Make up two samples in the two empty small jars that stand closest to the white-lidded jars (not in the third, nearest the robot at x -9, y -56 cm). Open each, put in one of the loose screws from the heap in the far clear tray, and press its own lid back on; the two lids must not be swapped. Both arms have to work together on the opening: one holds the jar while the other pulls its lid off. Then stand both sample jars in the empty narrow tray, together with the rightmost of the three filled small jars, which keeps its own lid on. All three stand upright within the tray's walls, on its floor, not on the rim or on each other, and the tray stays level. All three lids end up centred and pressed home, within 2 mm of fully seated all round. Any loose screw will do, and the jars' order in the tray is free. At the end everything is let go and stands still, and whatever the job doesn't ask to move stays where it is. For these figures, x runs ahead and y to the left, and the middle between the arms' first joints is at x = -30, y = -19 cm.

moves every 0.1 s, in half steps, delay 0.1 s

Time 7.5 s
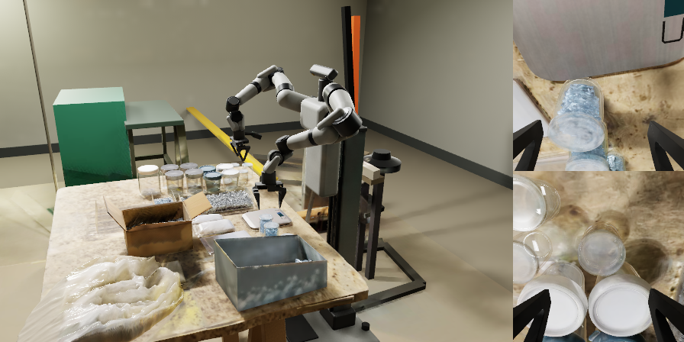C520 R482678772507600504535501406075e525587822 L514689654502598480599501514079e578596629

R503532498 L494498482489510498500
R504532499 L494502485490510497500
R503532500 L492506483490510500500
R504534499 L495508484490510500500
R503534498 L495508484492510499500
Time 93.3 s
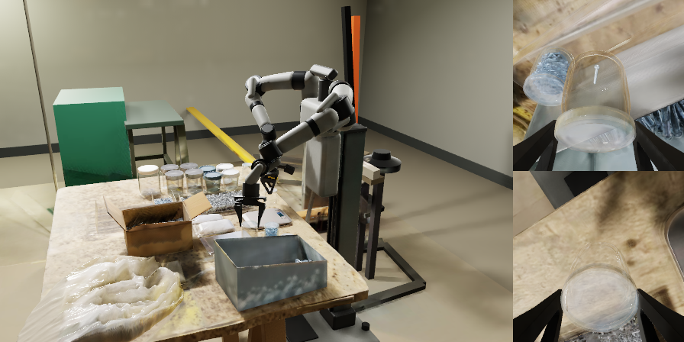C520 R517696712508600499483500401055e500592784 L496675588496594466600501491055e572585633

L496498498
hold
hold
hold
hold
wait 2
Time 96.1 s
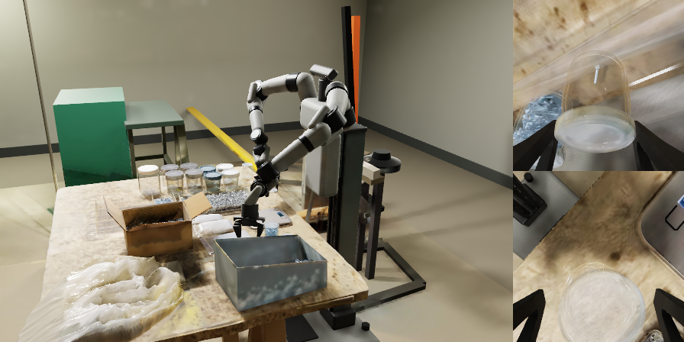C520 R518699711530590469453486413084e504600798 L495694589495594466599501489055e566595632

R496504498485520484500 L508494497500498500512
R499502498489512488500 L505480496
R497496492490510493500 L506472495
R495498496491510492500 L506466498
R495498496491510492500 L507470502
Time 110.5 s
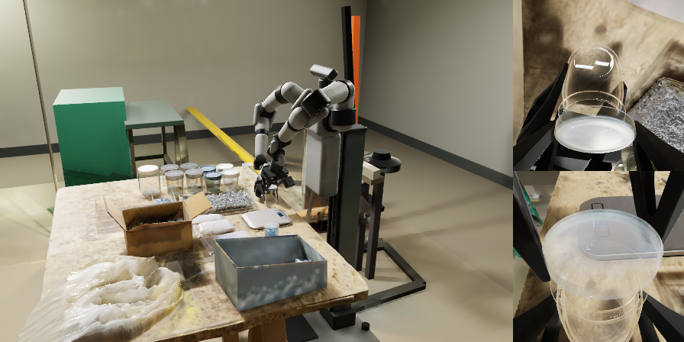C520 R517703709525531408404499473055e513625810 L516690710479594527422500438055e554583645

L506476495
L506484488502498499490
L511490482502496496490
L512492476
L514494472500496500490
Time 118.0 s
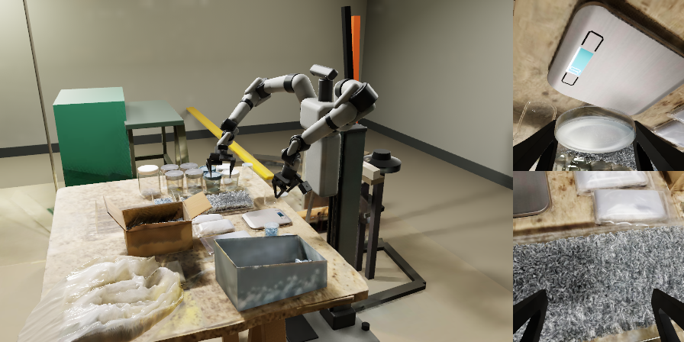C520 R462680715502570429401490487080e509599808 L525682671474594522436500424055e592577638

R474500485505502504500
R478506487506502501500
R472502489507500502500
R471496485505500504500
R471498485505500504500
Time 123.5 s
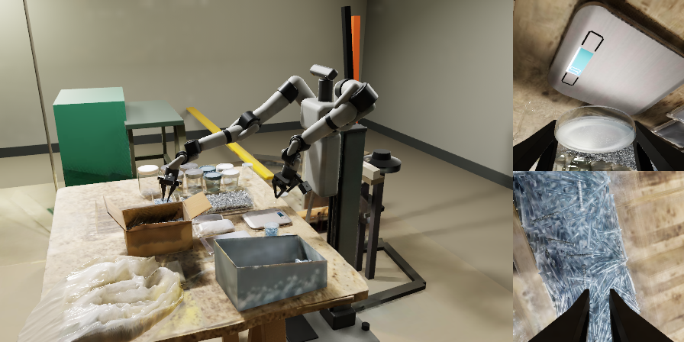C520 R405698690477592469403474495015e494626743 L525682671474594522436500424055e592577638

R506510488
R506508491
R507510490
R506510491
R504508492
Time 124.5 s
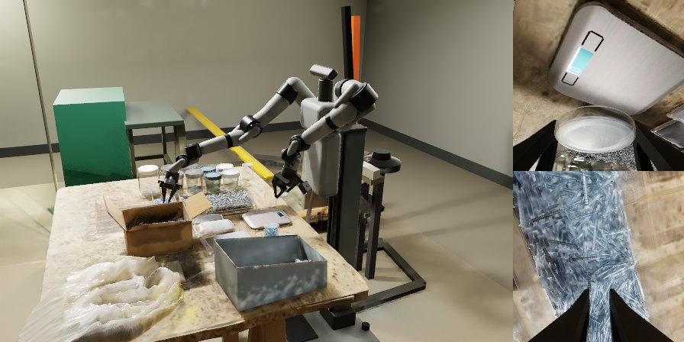C520 R405702689478592469403475495015e495630742 L525682671474594522436500424055e592577638

R499496496
R499496498
R504498495
R500498497
hold
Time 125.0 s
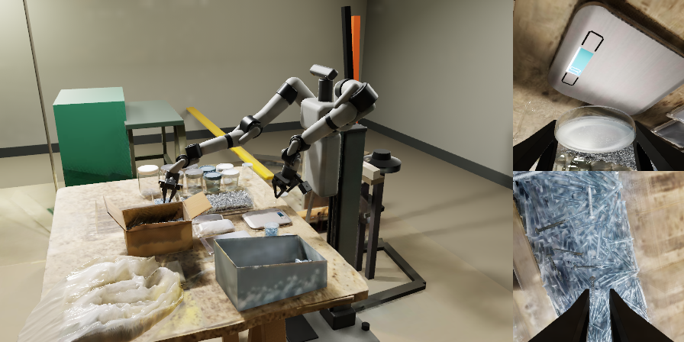C520 R406702688478592468403475494015e495630742 L525682671474594522436500424055e592577638

R497496500
hold
hold
R502498496
R502498496
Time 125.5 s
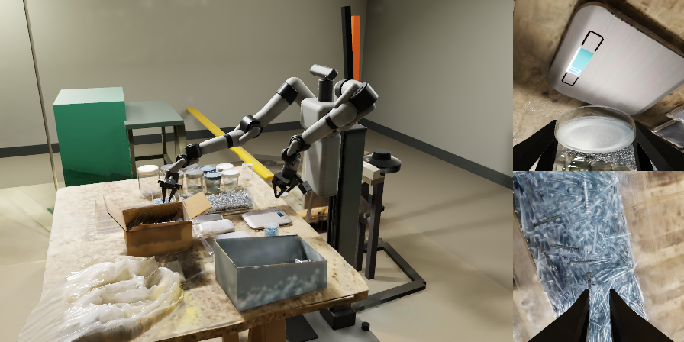C520 R405701689477592468403475495015e495630742 L525682671474594522436500424055e592577638

R502498496
hold
hold
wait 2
R502502499
R502508499
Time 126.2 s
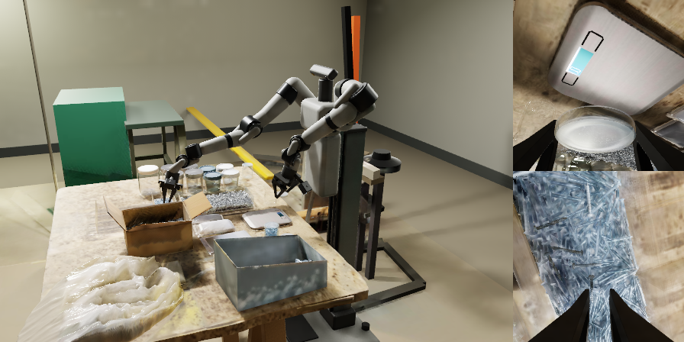C520 R406702688478592468403475494015e495630742 L525682671474594522436500424055e592577638

R500510500
R503514500498502501500
R510516490
R503514498
R498510507
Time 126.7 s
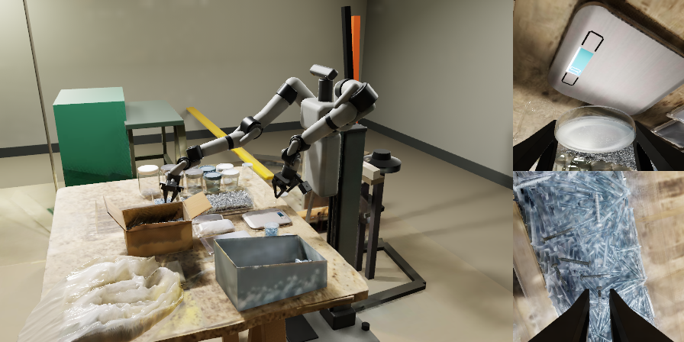C520 R407703687478592467403475494015e496631742 L525682671474594522436500424055e592577638

R504516499
R504512495
R504510495
R508510494
R511512494
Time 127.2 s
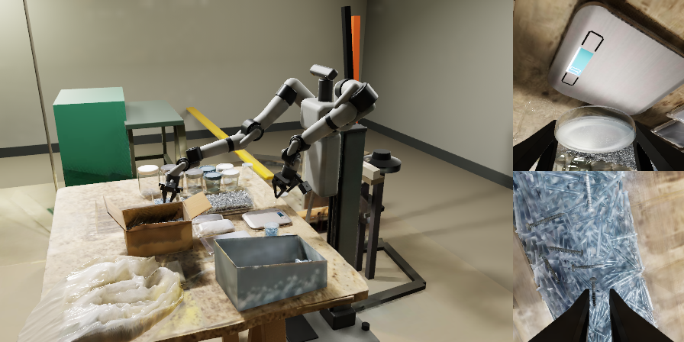C520 R405705689476592468404473496015e496633740 L525682671474594522436500424055e592577638

R508512497
R506510501
R505510504502498499494
R506510501502498499494
R504510502
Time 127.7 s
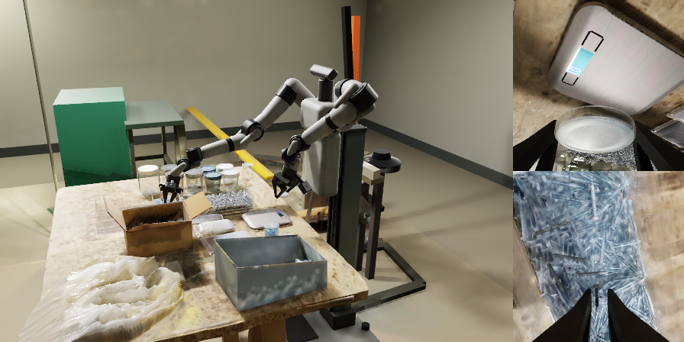C520 R406705688476592467404473495012e497633740 L525682671474594522436500424055e592577638

R504510502
R507510500500500500493
R507512500499500498493
R504508505
R502508506
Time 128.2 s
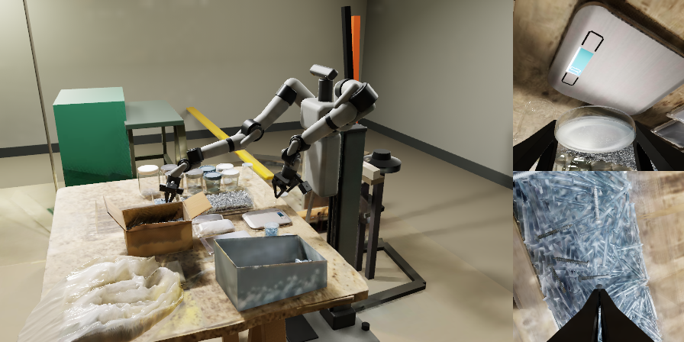C520 R406705687476591467404473495002e496633741 L525682671474594522436500424055e592577638

R500480500
R497452500
R489426506
R484414515
R489448516
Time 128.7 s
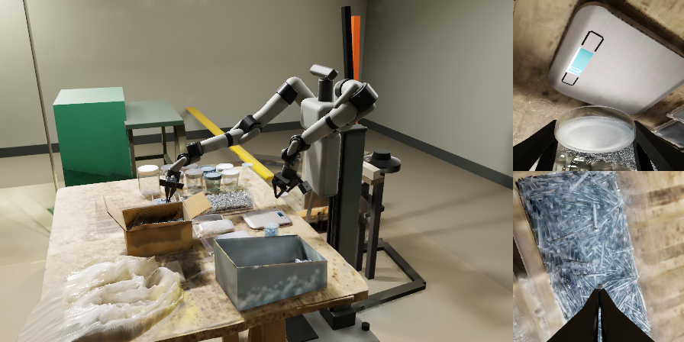C520 R407696686478592467403475495002e495630745 L525682671474594522436500424055e592577638

R494488512
R500508510
R500506507
R501504504
hold
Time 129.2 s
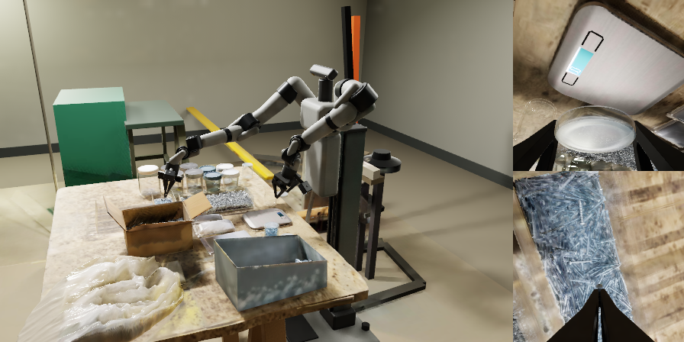C520 R406692687476592468404473495002e493629749 L525682671474594522436500424055e592577638

hold
hold
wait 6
R520474507504490499500
R542450513508482497500
R553456523509480498500
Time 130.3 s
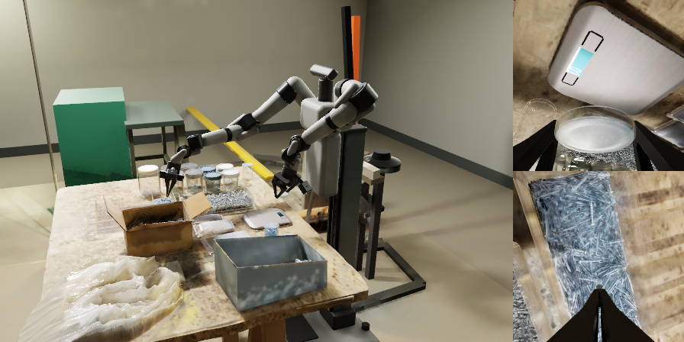C520 R408691687479592467404475492002e493630752 L525682671474594522436500424055e592577638

R551472534508484501500
R560486532510482500500
R539494521506488498500
R539498521506490498500
R556500520506486498500
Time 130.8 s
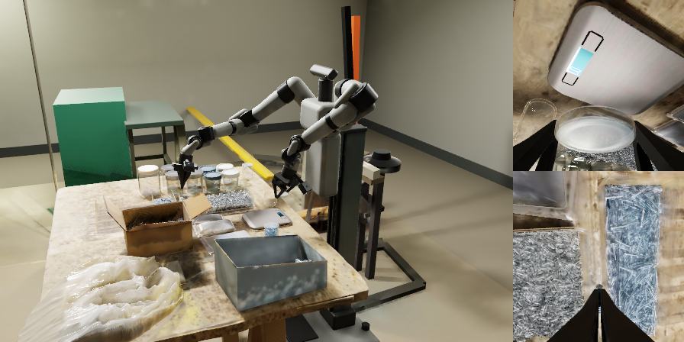C520 R424683691486594470406477473002e493629770 L525682671474594522436500424055e592577638

R573500517508482497500
R541500514504490499500
R539500518504490499500e506500531
R555498519507486500500
R569500518509482498500
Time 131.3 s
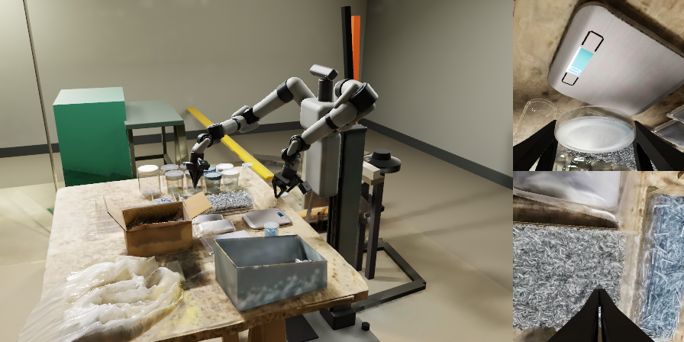C520 R438683694492596473410481460002e494627780 L525682671474594522436501424055e592577638

R542502516506488498500
R538496517504490499500
R553496517506486501500
R572498516507480500500
R541498511506488498500
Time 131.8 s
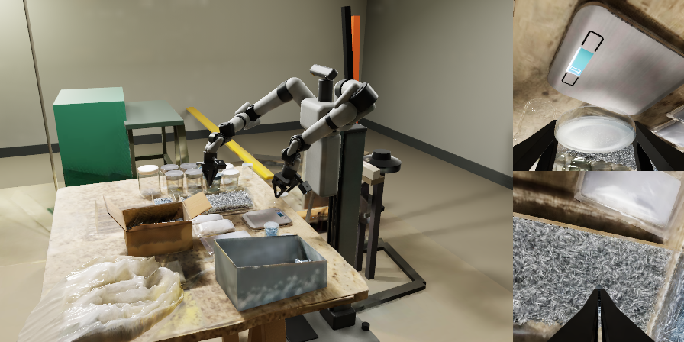C520 R454683697497597477417485447002e496625787 L525682671474594522436501424055e592577638

R535494513504490499499
R552492513506484501500
R572494516507480500499
R541496511504488499499
R534492512506488501500
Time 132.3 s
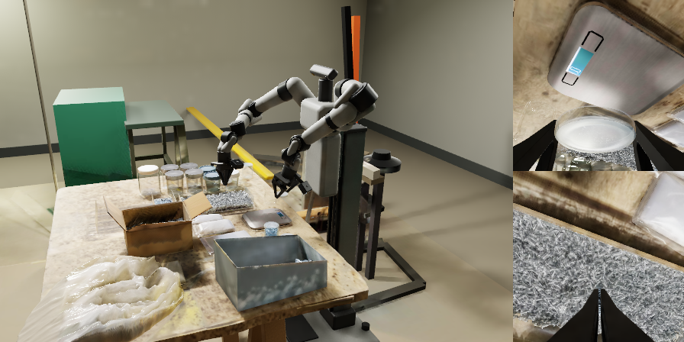C520 R469683700503598482424490435002e498622792 L525682671474594522436501424055e592577638

R551494514506484501499
R571494514507480500499
R540496510506488501499
R533492510504488502499
R550492513504484502499
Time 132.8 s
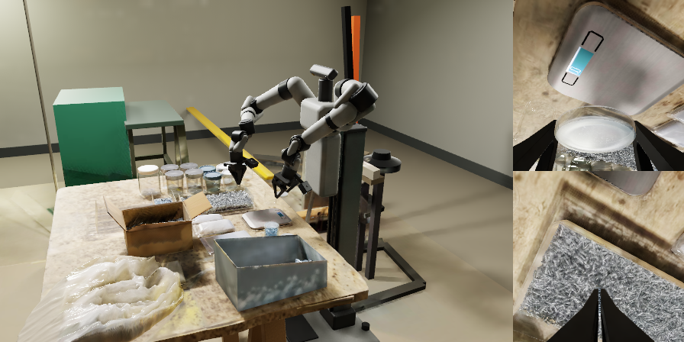C520 R482683703507599487433495426002e499618795 L525682671474594522436501424055e592577638

R569496515507480500499
R540496510506486501499e500466500
R533492507504488502499e500460497
R544490509502484503499
R565494513506480501499
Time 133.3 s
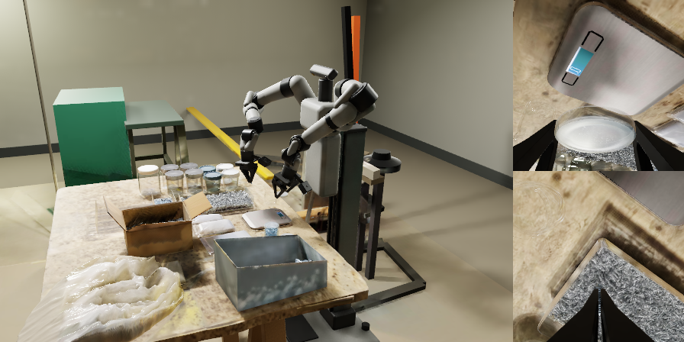C520 R494683706509599493442500419002e500613796 L525682671474594522436501424055e592577638

R540496507504488502499
R531496504502490503499
R536498505502488503499e500468490
R549500508503486500499e499464488
R530494500500490503499
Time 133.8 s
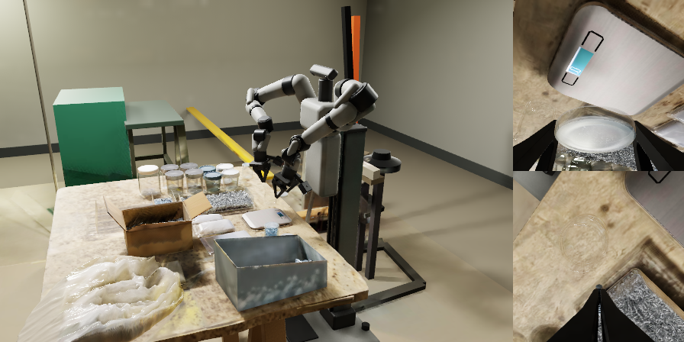C520 R510684711512599500454506412002e501608796 L525682671474594522436501424055e592577638

R516494495500494503499
R514506499
R510510500e499484488
R508510497e499480488
R501506494
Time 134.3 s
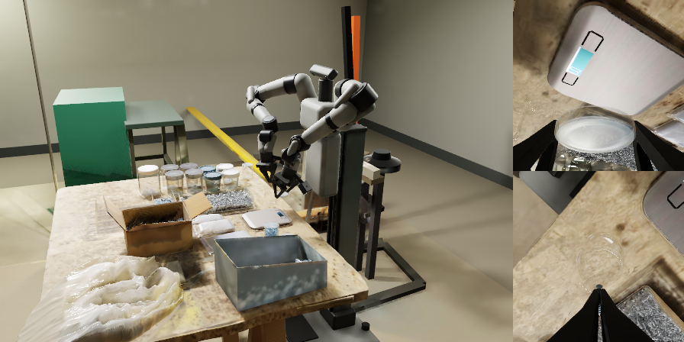C520 R516685711513599501457506410002e500605794 L525682671474594522436501424055e592577638

R500508497498498504499
R502508499
R500508497
R499508496e498484487
R500506497e498478484
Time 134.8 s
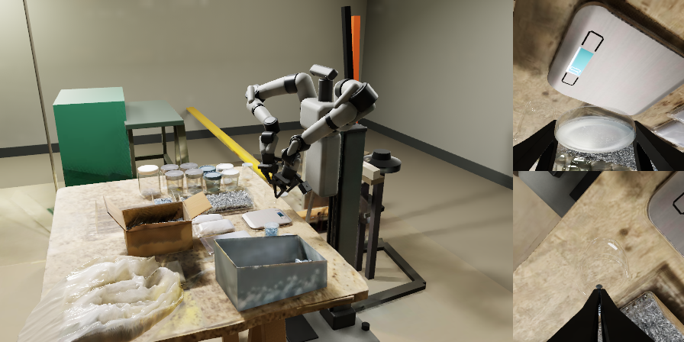C520 R517686712512599501458506410002e500605793 L525682671474594522436501424055e592577638

R494500495
R491496492
R494500495
R496500495
R495498494
R495498494
R495498494
R495498494
R495498494
R496498495
R496500495
R495500496
R495498496
R496500498
R496500498
R496500495
R495500496
R498500497
R496500498
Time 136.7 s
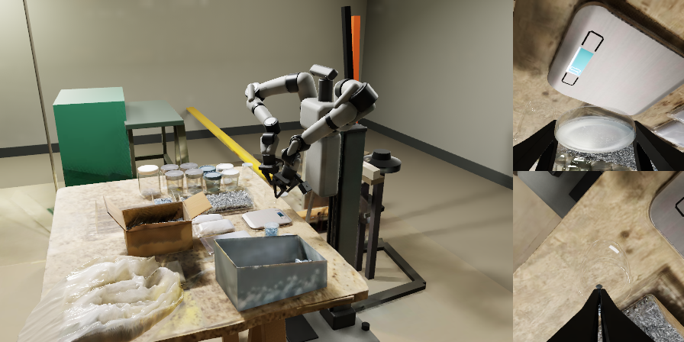C520 R518687712512599501458505409002e500602791 L525682671474594522436501424055e592577638

R496498498
R496498498
R496500498
R496500498
R496500498
R496500498
R495510496
R493522498
R497528500
R503530500
R503530498e494506485
R503528498e495504484
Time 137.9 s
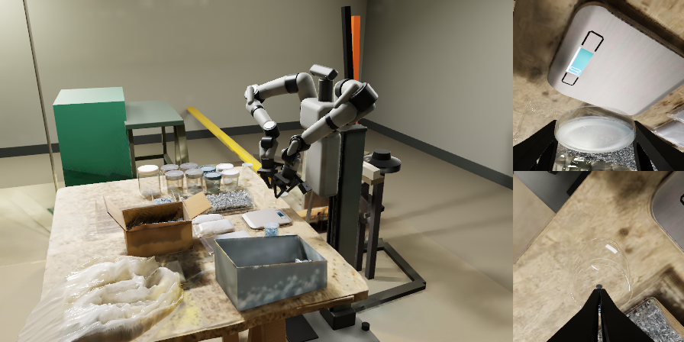C520 R517692712511599500457505410002e499604791 L525682671474594522436501424055e592577638

R504526499
R500526497
R503524500
R506514501
R503504498
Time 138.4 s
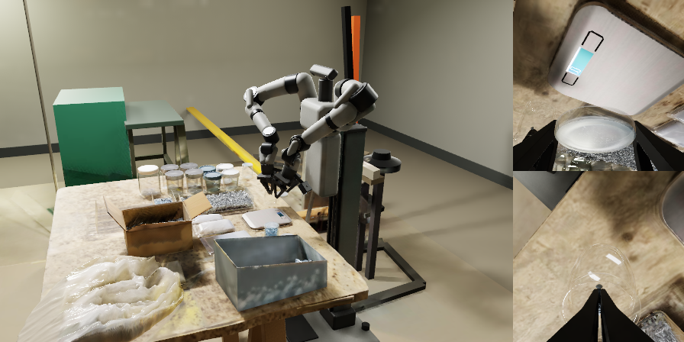C520 R516698712511599501457505410002e498606788 L525682671474594522436501424055e592577638

R502502496500498500514
R503502498500498500508
R502500499500498500505
hold
hold
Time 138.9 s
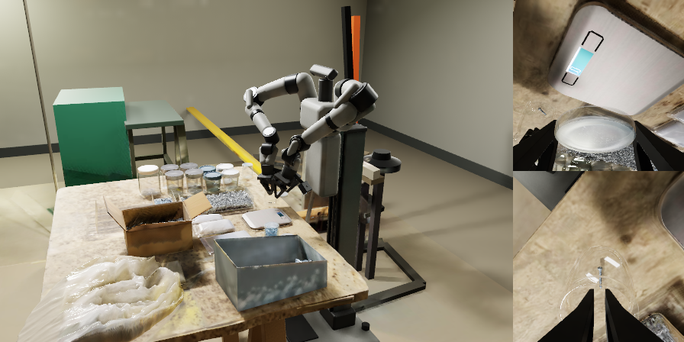C520 R517699712511599500458505410008e498606788 L525682671474594522436501424055e592577638

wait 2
R500488500
R500476500
R500478500
R496476501
R498474504e504468502
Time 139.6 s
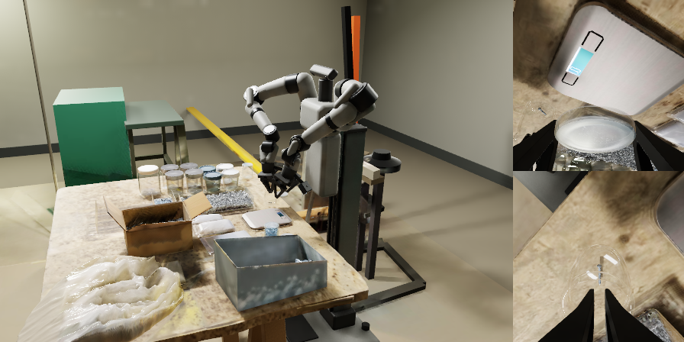C520 R517696711511599500459504409008e499605788 L525682671474594522436501424055e592577638

R498466501e507462502
R493474498
R498476501
R497472502
R497466502
